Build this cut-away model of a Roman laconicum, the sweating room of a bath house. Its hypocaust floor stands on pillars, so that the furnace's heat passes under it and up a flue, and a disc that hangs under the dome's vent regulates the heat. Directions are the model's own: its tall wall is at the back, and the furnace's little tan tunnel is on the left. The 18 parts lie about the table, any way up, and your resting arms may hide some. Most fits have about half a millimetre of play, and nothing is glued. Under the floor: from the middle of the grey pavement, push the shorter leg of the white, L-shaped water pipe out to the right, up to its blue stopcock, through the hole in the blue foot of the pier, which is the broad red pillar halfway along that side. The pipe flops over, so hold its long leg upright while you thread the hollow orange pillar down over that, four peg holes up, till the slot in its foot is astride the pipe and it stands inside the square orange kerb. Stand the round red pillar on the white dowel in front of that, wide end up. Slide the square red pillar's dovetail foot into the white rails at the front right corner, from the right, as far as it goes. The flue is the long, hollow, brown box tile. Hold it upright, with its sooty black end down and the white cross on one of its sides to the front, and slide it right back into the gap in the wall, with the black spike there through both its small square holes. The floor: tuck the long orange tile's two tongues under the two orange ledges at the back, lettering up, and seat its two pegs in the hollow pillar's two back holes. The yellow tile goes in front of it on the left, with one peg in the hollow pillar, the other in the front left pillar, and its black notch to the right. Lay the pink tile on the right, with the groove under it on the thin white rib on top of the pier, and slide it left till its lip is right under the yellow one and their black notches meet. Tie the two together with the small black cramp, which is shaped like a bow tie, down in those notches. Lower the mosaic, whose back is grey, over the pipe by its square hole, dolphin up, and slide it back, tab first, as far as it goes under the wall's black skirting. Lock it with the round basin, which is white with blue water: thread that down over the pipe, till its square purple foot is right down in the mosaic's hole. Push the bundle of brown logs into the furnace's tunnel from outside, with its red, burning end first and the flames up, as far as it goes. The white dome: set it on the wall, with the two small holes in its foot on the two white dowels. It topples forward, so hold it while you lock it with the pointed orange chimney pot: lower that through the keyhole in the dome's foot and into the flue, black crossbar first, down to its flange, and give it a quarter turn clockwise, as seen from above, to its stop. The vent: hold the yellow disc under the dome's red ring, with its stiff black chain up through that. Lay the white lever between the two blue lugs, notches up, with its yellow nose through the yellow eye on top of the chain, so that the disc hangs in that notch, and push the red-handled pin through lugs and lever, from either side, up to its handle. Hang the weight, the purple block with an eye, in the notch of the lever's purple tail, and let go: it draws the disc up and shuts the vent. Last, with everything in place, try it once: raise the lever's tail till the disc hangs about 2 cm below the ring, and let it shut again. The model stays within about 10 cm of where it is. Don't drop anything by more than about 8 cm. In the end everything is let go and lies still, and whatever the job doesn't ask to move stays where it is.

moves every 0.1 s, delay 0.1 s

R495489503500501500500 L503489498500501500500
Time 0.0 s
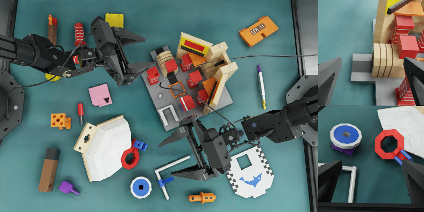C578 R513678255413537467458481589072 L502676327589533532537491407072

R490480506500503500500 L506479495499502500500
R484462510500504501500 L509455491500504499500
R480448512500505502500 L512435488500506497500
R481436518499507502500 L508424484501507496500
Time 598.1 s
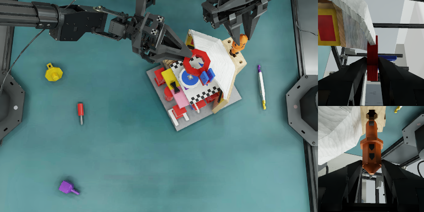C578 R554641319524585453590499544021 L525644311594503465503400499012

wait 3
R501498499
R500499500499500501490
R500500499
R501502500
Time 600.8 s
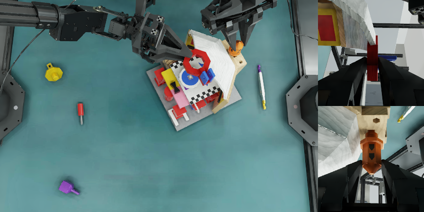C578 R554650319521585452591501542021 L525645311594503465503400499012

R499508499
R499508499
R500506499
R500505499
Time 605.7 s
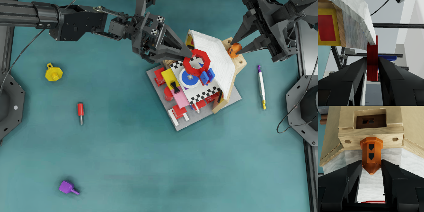C578 R553652319451585482534500406021 L525645311594503465503400500012

L500500500500500500516
L500500500500500500516
L500500501500500500512
hold
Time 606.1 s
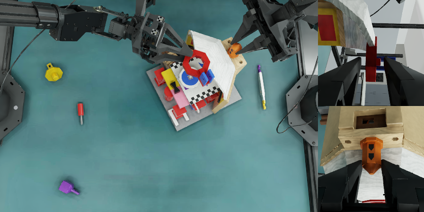C578 R553652319451585482534500406021 L525645311593503465503400500026

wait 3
R500501500500500500514
R500499500500500500513
R500500500500500500511
hold
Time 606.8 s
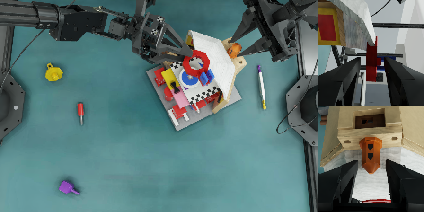C578 R553652318451585482533499406033 L525645311593503465503400500026

hold
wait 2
R505492503 L491499504
R511483504 L482499507
R514473506502498500500 L473499510
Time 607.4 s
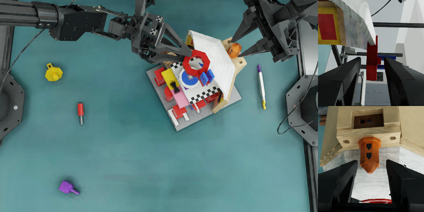C578 R555651318451585481533498406034 L523646312593503464504400500026

R515468507503496501500 L469495510502500499500
R518478503508484499500 L464499502507507502500
R521489500513473496500 L461507494511513505500
R522505498514467494500 L453519489515520511500
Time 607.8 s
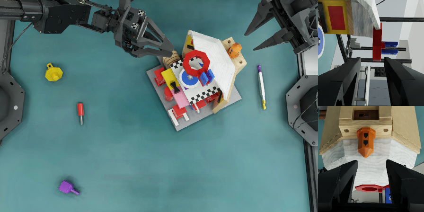C578 R562644319456588479549504413034 L512647314590508458506400494026

R523515499513466493500 L446527487518524515500
R524523499511467493500 L439534491519525520500
R524529499509467492500 L435537495520524522500
R526536498507466492500 L433537503519521524500
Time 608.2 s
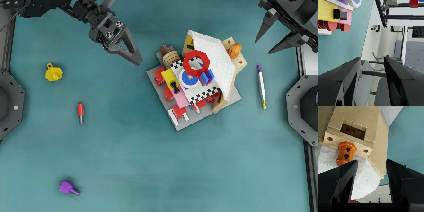C578 R570650318471593477582511443034 L492658311570537438521407469026

R527539499505466491500 L432536508517518524500
R529545499503466491500 L431532513516515525500
R529550498502465491500 L431530517516514526500
R525550499501472493500 L431525520515512526500
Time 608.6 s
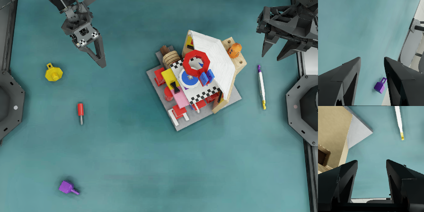C578 R580664317490596474599506484034 L468670315540566437538425445026

R520548500500480494500 L433521522514510525500
R512541499500489496500 L441516521512508522500
R507535497500495497500 L448512519511506519500
R504529496 L460512512508504515500
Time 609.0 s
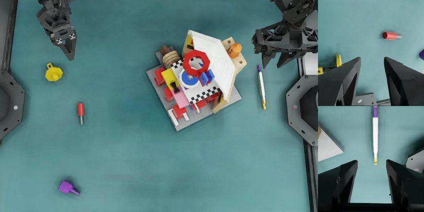C578 R584679317499596473600501500034 L447675323513583445548447430026

R502526494 L469514506506503512500
R502516495 L481517498504501508500
R502508496 L489518494503500504500
R502504497 L495513494
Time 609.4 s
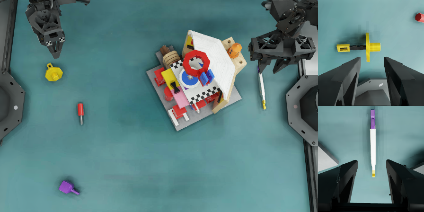C578 R585685316500597474600500501034 L439680324503586450551455426026

R502503498 L498507495
R501502498 L499504497
R502502498 L499503497
R502502497 L499503497
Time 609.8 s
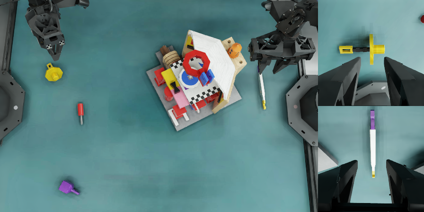C578 R585685316500597474600500501034 L439681324503587450551456426026

R501502497 L499503496
R501502498 L499502497
R501502498 L500502497
R501502498 L500501498
R502502498 L500501497
R502502498 L500501497
R502502498 L500501497
R502501498 L500502498
R501502498 L500501498
R502502498 L500501497
R502502498 L500501497
R501502498 L500501497
R501502498 L500501497
R502502498 L500501498
R502501498 L500501497
R502501498 L500501498
R501502498
R501502498 L500501498
R502502498
R501502498
R501502498 L502495498499495507512
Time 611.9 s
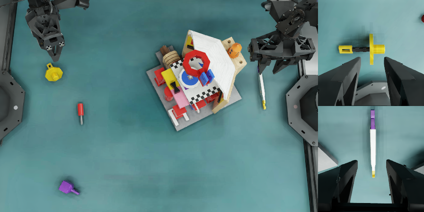C578 R585685316500597474600501501034 L439682324503587450551456426026

R502502498 L503489496498490514512
R502502498 L506486497498485521506
R502502499 L507486499499482525500
R502502498 L507490499501480528500
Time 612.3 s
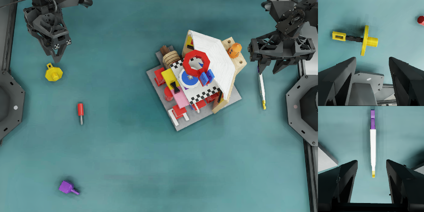C578 R585685316500597474600501501034 L440677322492585448574470439037

R502502498 L507494499502480528500
R502502498 L508497500505481528500
R502502497 L508500501506481528500
R502502498 L508503500508481529500
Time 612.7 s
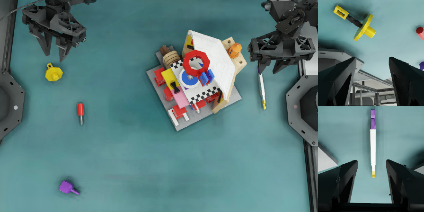C578 R585685316500597474600501501034 L442676321475582448592503462037

R502502497 L508503500510481528500
R501502498 L509504500512482528500
R502501498 L509504500514482527500
R502502498 L508504500515483526500
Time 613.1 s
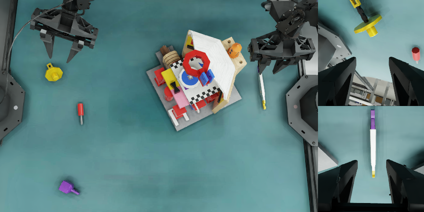C578 R585685316500597474600501501034 L444677321460577451591540489037

R501502498 L508503500515484525500
R502502498 L504506498513488520500
R501502498 L500509496511491515500
R501502498 L495512495507495509500
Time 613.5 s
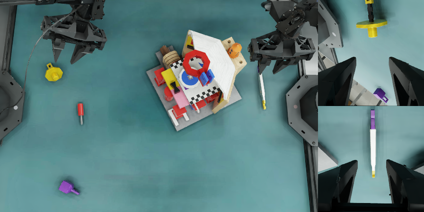C578 R585685316500597474600501501034 L446679319449573455578562512037

R502502497 L492514494504498505500
R502502499 L492511496502499503500
R502502498 L495505498
R501502498 L497503499
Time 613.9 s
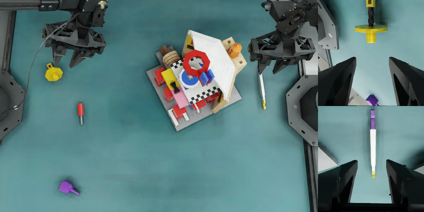C578 R585685316500597474600501501034 L444682318448573456576563515037

R502502498 L498502500
R502502498 L498501500
R502502499 L498501500
R502502498 L498501500
R502501498 L498501500
R501502498 L498502500
R501502498 L497501500
R502501498 L498501500
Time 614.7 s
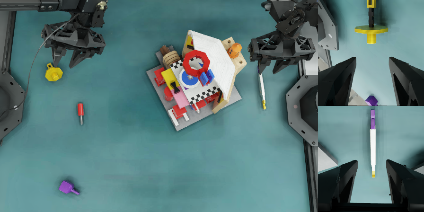C578 R585685316500597474600501501034 L444682318447573457575564516037

R502502498
R502502498
R502502498
R502502498
R501502498
R502502498
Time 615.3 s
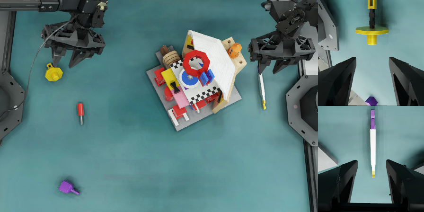C578 R585685316500596474600501501034 L444682318447573457575564516037

R502501498
R502501498
R501502498
R501502498
R502501498
R501501499
R501502498
R502502498
R501502498 L494507496
R501502498 L491513492501500499500
R501502498 L492511494
R501502498 L493510494
R502502498 L493509495502500498500
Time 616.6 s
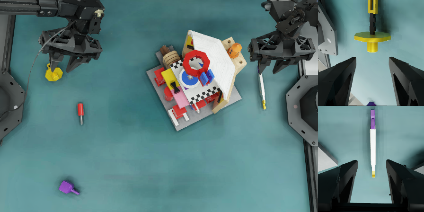C578 R585685316500596474600500502034 L440687315446572457574565516037

R501501499 L493509495
L496505496
L497504497
L498503498
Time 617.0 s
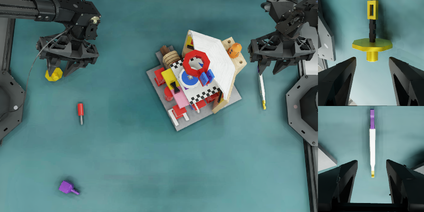C578 R585685316500596473600500502034 L438690314446573458574565517037

L497504497
L497503498
L498503498
L498503498
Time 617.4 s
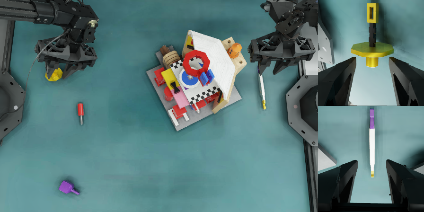C578 R585685316501596473600500502034 L437691313446573458575564517037

hold
hold
hold
hold
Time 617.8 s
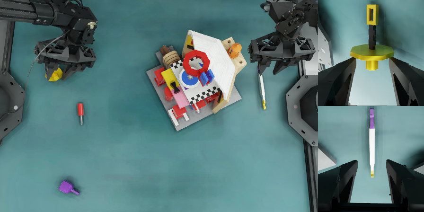C578 R585685316501596473600500502034 L436692313447573458575564517037

L501498500
L502498500
hold
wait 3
L501499501500500499463
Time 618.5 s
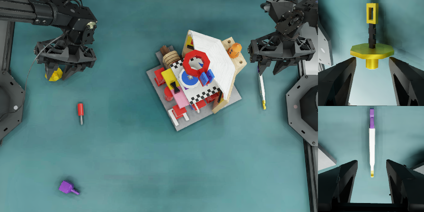C578 R585685316501596473600500502034 L437692312447574458575564517037

L500499501500500500463
L500499501500500500478
L500500501500500500488
L500500501500500500488
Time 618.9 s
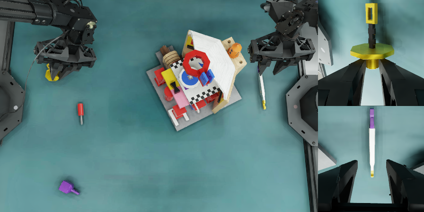C578 R585685316501596473600500502034 L437692312447574458575563517013

L500500501500500500488
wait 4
R500509497
R500517495
R501516494
R501514494499499500500
R502514494
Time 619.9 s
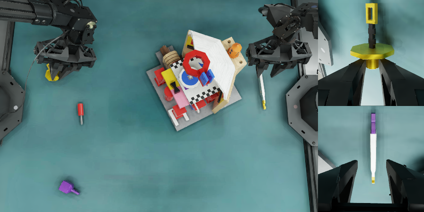C578 R585690315500596474600501503034 L437692312447574458575563517013

R502515494
R502512495
R502509495
R502509496
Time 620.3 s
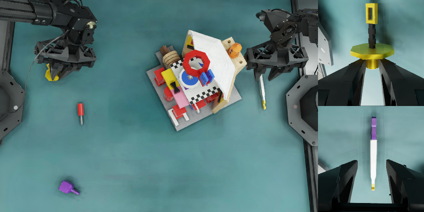C578 R585693313500596473600501503034 L437692312447574459575563517013

R503510496
R502508496
R502508496
R502507496
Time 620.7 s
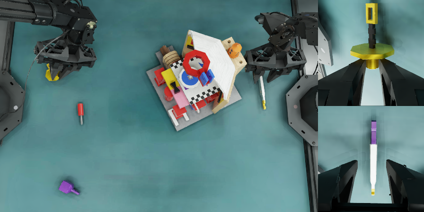C578 R585696313500596473600501503034 L437692313447574459576563517013

R503505496
R503503497
R503502498
R503502497
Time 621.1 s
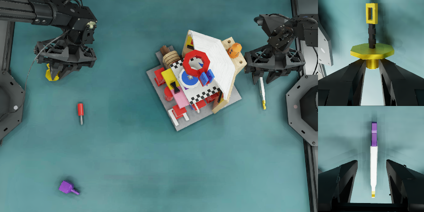C578 R585697312500596473600501503034 L437692313447574459576563517013

R502502498
R502502498
R502502498
R502502498
R502501498
R502501498
R502501498
R502501498
R502501498
R502501498
R502501498
R502501498
R502501498
R502501498
R502501498
R502501498
R502501498
R502501497
R502501498
R502501498
R502501499
R502500499
R501500499500499500466
R501500499500499500466
R501500499500500500481
R501500499500500500493
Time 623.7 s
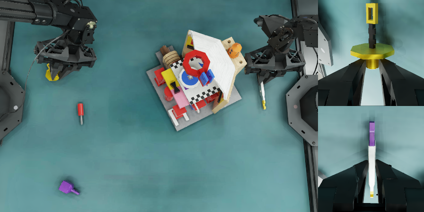C578 R585697312500596473600501504007 L437692313447574459576563517013

R501500499500500500493
R501500499500500500493
R500490499 L500489499
R500479500 L500479500
R499470503501496501493 L503472508504501498490
R497465509503492503493 L506471517509502497490
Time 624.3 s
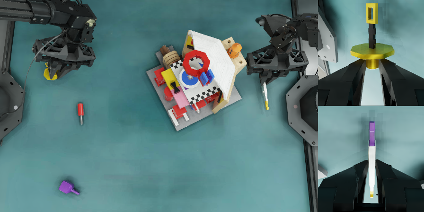C578 R586692311502596472600500506007 L437687313447574459576563516013

R497467515505486504493 L512477539519503492490
R497469520505481505493 L518483556526505488490
R497471524506477506493 L527488568531508482490
R498470526507476506493 L532491572532511479490
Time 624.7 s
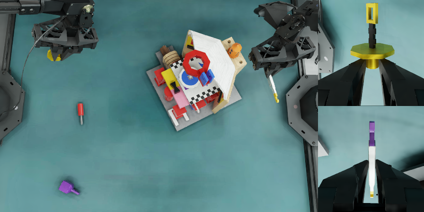C578 R586682316503597476595505529007 L443682329455588483584548525013

R499467526508473505493 L538490568531516476490
R499465527508470504493 L541489563529519475490
R496463525508470504493 L546487555527524475490
R496463523508470504493 L550485549525526476490
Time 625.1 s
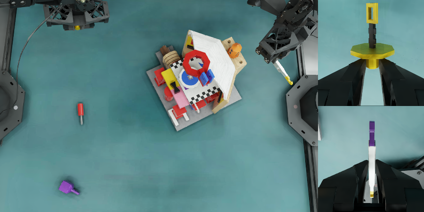C578 R586672323505599484577507564007 L457680351482596521598514516013

R493459521509467504493 L551483537523529478490
R491456519509464504493 L553483528522531479490
R487455515509462503493 L554480515521533479490
R484454512510461503494 L555479506520535480490
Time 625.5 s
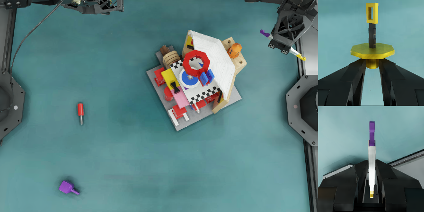C578 R583660329506600494541503591007 L474677362518588544598489482013

R480455506510461502493 L556478494519536480490
R477455503509461502493 L556477484518536480490
R474457498509461502493 L554476472517537480490
R471458494508461503493 L551477465517537480490
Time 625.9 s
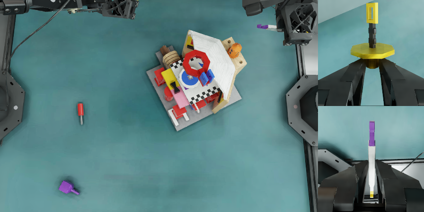C578 R576646330505600505490495599007 L492672360555570545577477441013

R469460488508461502493 L547477456516537480490
R467462483507461502493 L542478449515537479490
R465466478507461502493 L535482442514536479490
R464469474507461502493 L529484437513535479490
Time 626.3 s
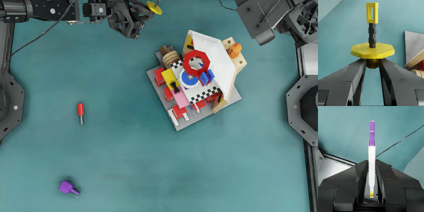C578 R566635324499599514443488581007 L507665345585546525538477410013

R464473468506461501494 L521486437511532479490
R464475464506461501493 L516489438509530480490
R467478460506461500494 L510490438508528479490
R468480457506461499493 L506491439507527478490
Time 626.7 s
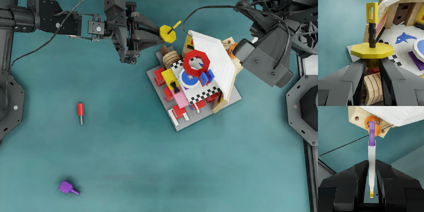C578 R554628311492598518410485542007 L513661325597523496499486401013

R471485456506461498494 L505497444506523479490
R474488455506461497493 L505503450504520480490
R477492456506462496493 L511506464502514485490
R479495457507462495493 L517505476501508489490
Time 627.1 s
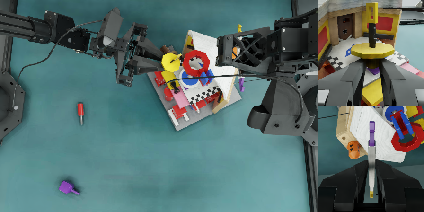C578 R545625295489598519401491491007 L515663309596503473473495404013

R484502466507468494493 L523500488500504492490
R487506475506473494493 L525496492500502494490
R491511489504484496493 L525493495500501495490
R493512497502492499493 L523494495499501496490
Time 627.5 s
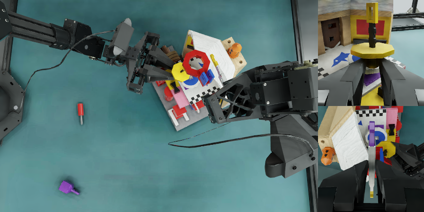C578 R541629285490597522410501456007 L523665307596499471470497405013

R496508501 L515493495499501496490
R499504501 L508493495499501497490
L503494495
L502493495500501497490
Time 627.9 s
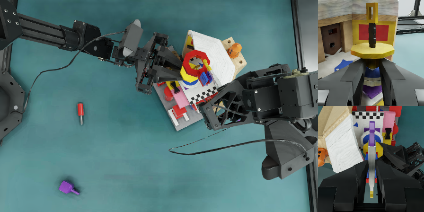C578 R540631285490597522411501454007 L527665307596497470470497405013

R500498502 L502493496
R499498501 L502493495
L502492496499501497490
L501493495499502497490
R500498501 L501492495500501497490
L501492495
L501492496
L501492495
L501492495
L501492495
L501492495
L501492495
L501494497
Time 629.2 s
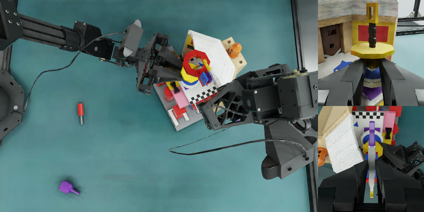C578 R540631285490597523411501454007 L527665306595496470470497405013

L501496498
L500496500
L500497501
L500497501
L500497501
L500497501
L500497501
L500497501
L501491500499500493490
L503483501499500487490
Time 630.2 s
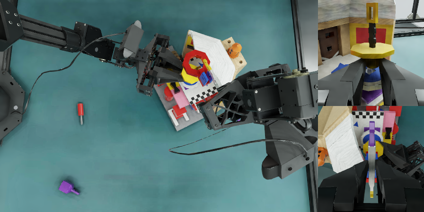C578 R540631285490597523411501454007 L527663306595493470470498405013

L504482502499500484490
L503481502498500484490
L502483502498500490490
L501485501499500496490
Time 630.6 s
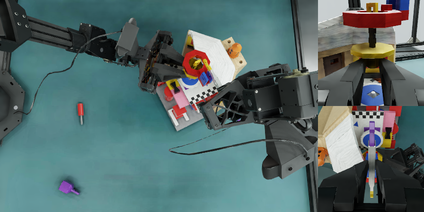C578 R540631285490597523411501454007 L529655307592476470470502405013

L501490501
L501489500
L500489501
L500490501
